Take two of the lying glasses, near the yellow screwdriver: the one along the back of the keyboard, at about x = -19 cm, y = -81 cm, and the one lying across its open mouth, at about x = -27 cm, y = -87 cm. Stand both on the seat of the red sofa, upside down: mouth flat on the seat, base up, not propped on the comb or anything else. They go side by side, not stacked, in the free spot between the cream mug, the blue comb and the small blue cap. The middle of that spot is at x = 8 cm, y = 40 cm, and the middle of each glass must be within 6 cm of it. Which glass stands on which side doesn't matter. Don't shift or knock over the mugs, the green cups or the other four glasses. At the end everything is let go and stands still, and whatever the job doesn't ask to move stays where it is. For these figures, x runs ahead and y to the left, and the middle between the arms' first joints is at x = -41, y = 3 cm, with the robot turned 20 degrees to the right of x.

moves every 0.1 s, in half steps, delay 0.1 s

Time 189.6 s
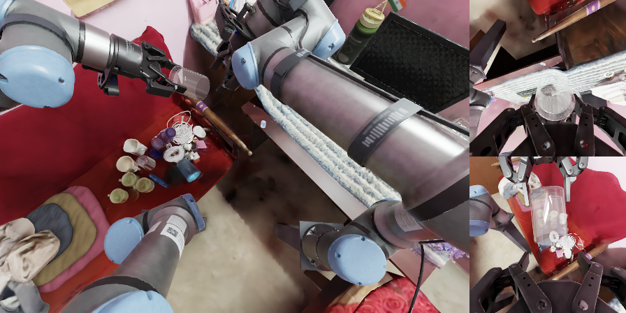C573 R482616345435573479477507597085 L460605338564575519471500596067

R549428514 L418416476491500527490
R544436513 L429426478492500524490
R530456510 L451448486495500518490
R520468506 L464464492496500512490
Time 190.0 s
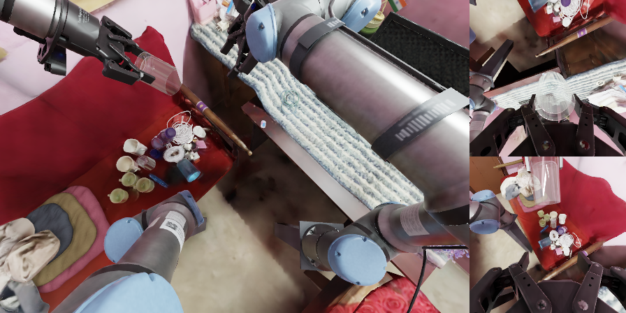C573 R490604348435573479477507597085 L447590334551585515471500596067

R509484504 L483484496
R506490501 L492492498
R503496501
R502496499
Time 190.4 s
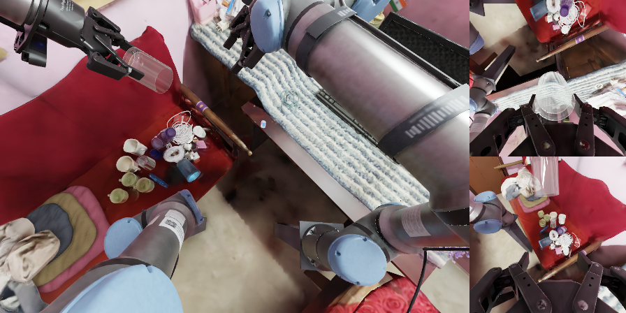C573 R492601348435573480477507597085 L443587333548587514471501596067

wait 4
L497504502
L486518511
L470540524502500503490
L453564534502500506490
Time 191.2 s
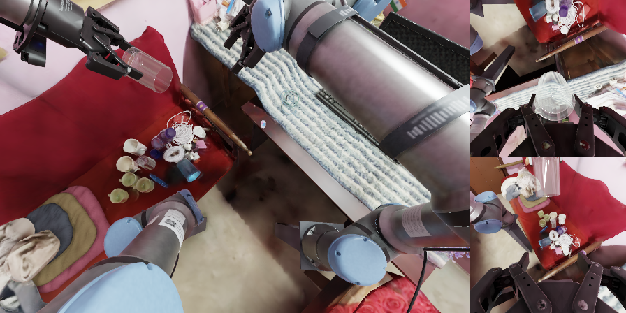C573 R492601348435573480477506597085 L442588335547587514471500596067

L440584540501502509490
L427604546499502510490
L418622547499502513490
L410640545499502513490
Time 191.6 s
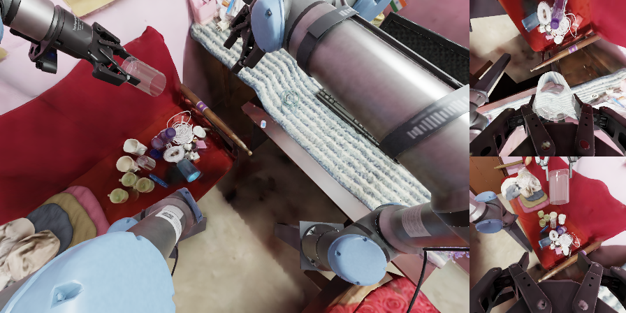C573 R492601348435573480477507597085 L431604342542589515472498596067

L405654537499502513490
L404666528498502515490
L405672515496502517490
L409678503496502517490
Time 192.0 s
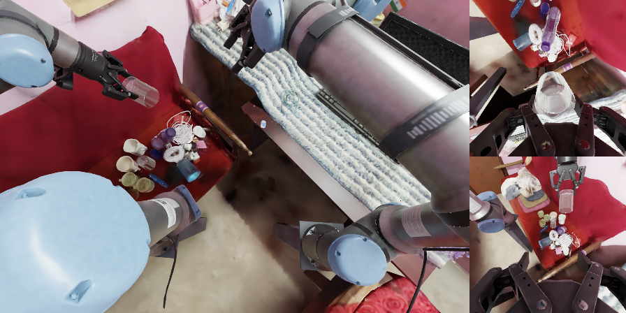C573 R492601348435573480477507597085 L413632349534593514473496596067

L412680487496502517490
L421680472496502517490
L431674459495502518490
L442666447494502516490
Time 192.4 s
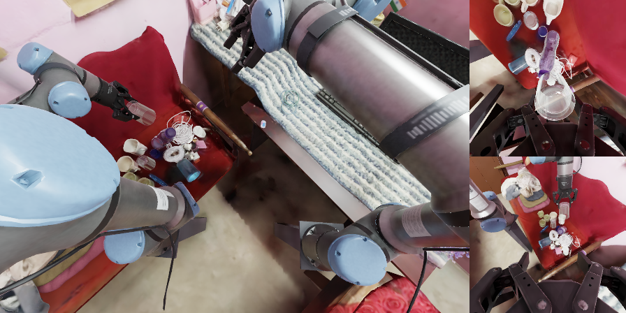C573 R492601348435573480477506597085 L398664347524596511475495597067

L452656436494502516490
L461642428495504515490
L471628421494504516490
L481612417492502514490
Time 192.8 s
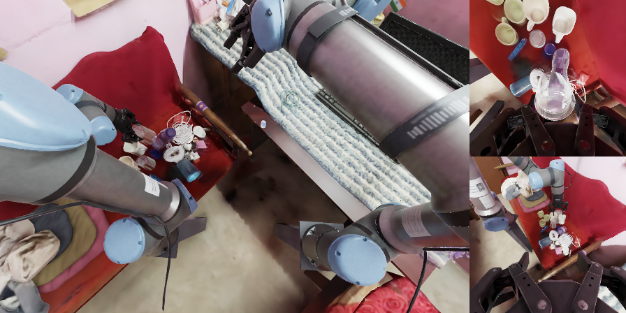C573 R492601348435573480477506597085 L389691335514599508477495597067

L490596417491502513490
L496580419493502511490
L502564425495502510490
L505552433494500509490
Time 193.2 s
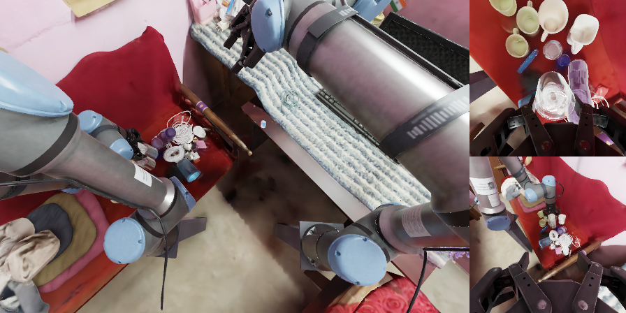C573 R492601348435573480477506597085 L386708321505600504479498598067

L507540441494500506490
L507530451494500506490
L507520462
L505512478
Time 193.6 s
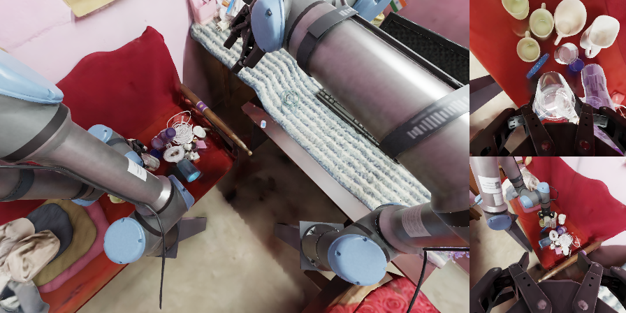C573 R492601348435573480477506597085 L387715311501600501479500598067

L502506489
L502502496
hold
L503502498
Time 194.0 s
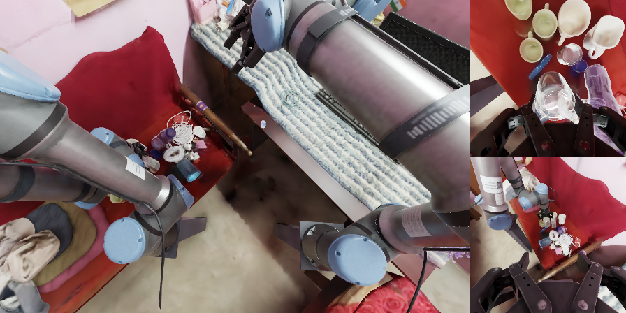C573 R492601348435573480477506597085 L387716309501600500479500598067

hold
L500510500
L494530509
L487562517
L484590524
L490612521
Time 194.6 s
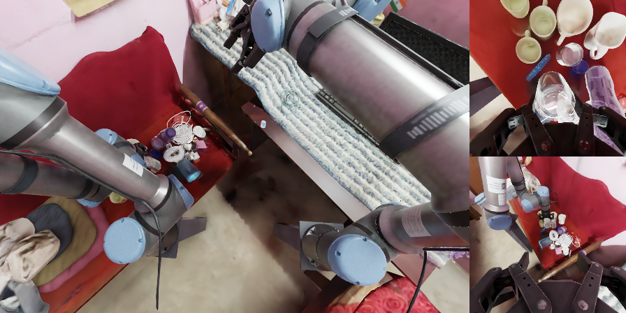C573 R492601348435573480477506597085 L386723311501600500479500598067

L497622514
L506620506
L510600501
L509566499
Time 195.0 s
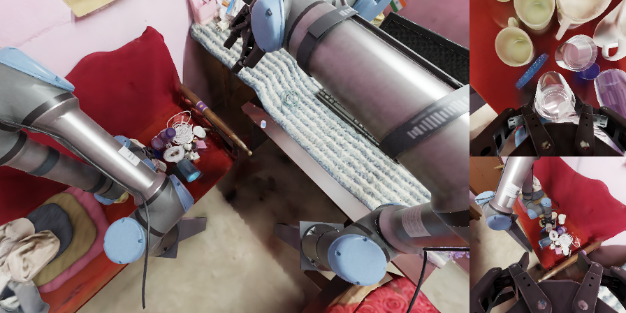C573 R492601348435573480477506597085 L386744313501600500479500598067

L504530500
L502508499
hold
hold
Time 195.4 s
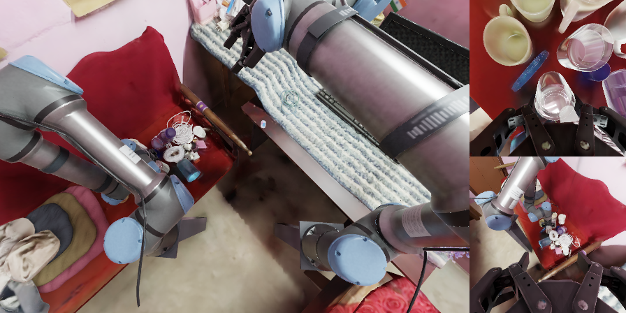C573 R492601348435573480477506597085 L387750313501600500479500598067

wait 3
L500502500
L500504500
L500504500
L498504501
L498504501
L498504501
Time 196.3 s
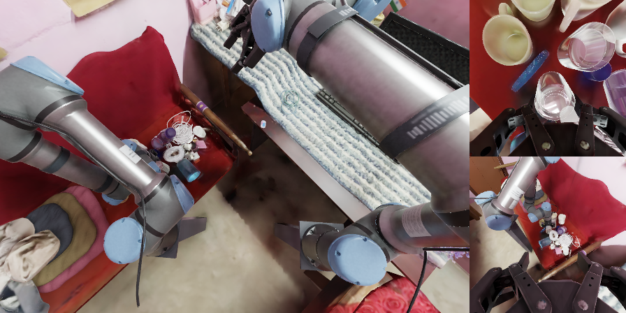C573 R492601348435573480477506597085 L387751313501600500479500598067

L498504501
hold
L498504501
L500500500
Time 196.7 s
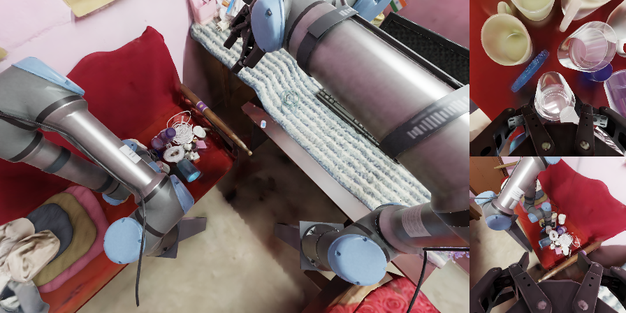C573 R492601348435573480477506597085 L387751313501600500479500598067

hold
L500498500
hold
L500498500500500500514
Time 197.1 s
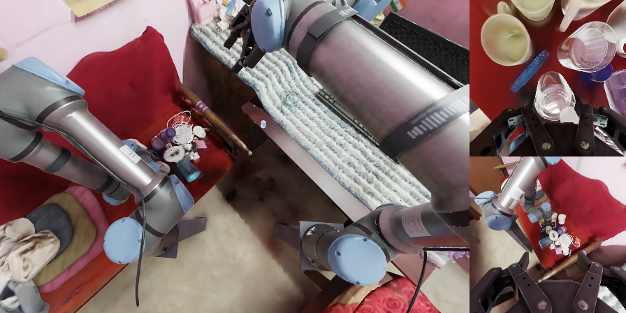C573 R492601348435573480477506597085 L387751313501600500479500598067

L500498500500500500514
L500498500500500500514
L498498501500500500509
L500490500
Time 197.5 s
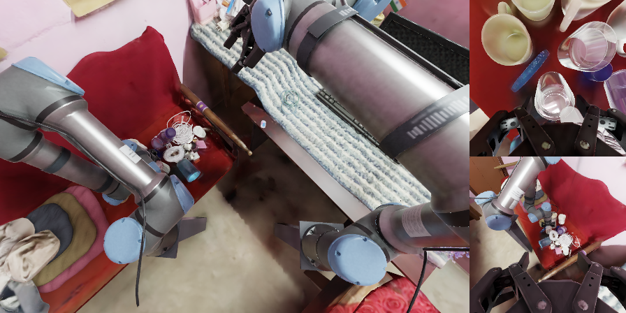C573 R492601348435573480477506597085 L387751313501600500479500598080

L500480500
L500454500
L500436500
L500408500
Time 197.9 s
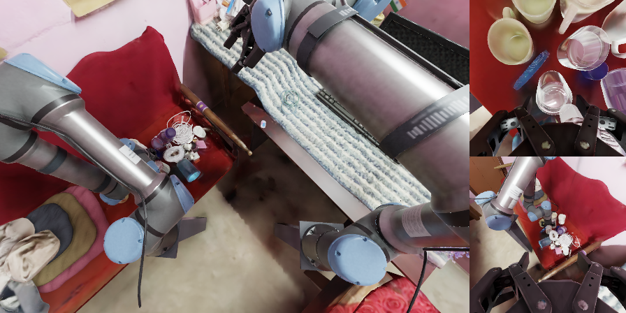C573 R492601348435573480477506597085 L387746313501600500479500598080

L500396500
L498392501
L498402501
L500430500
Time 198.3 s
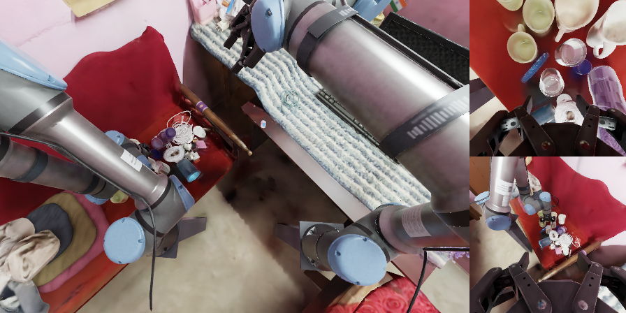C573 R492601348435573480477506597085 L387728313501600500479500598080

L500452500
L500480500
L500490500
hold
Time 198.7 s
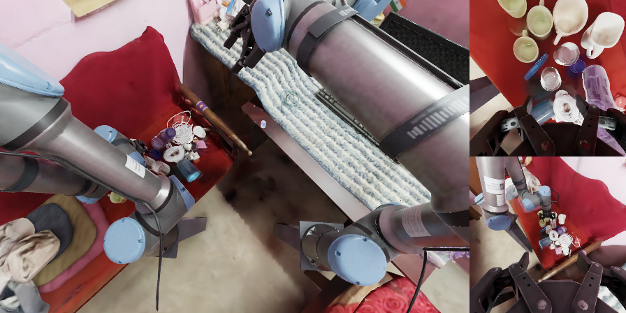C573 R492601348435573480477506597085 L387720313501600500479500598080

hold
hold
hold
hold
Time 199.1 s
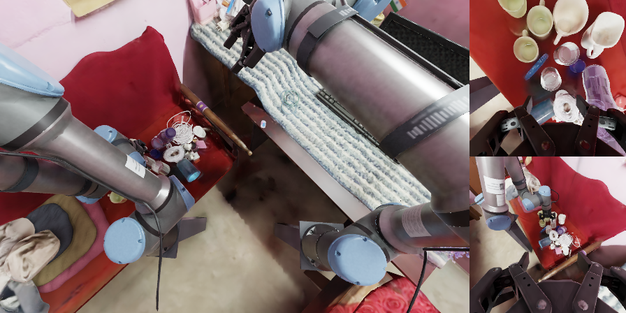C573 R492601348435573480477506597085 L387720313501600500479500598080

hold
hold
hold
hold
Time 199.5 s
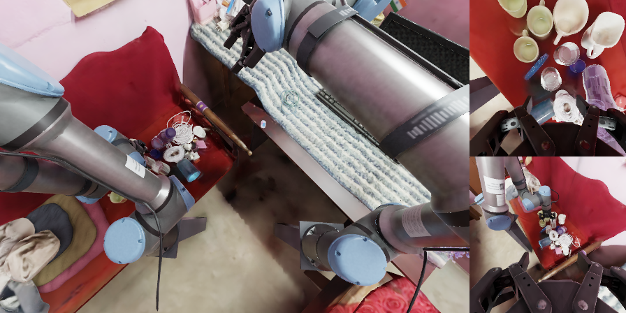C573 R492601348435573480477506597085 L387720313501600500479500598080

hold
hold
hold
hold
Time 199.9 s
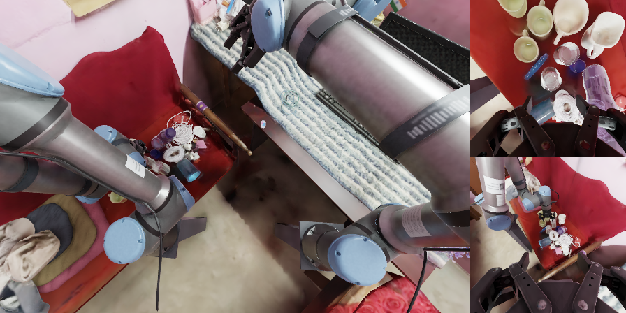C573 R492601348435573480477506597085 L387720313501600500479500598080

done
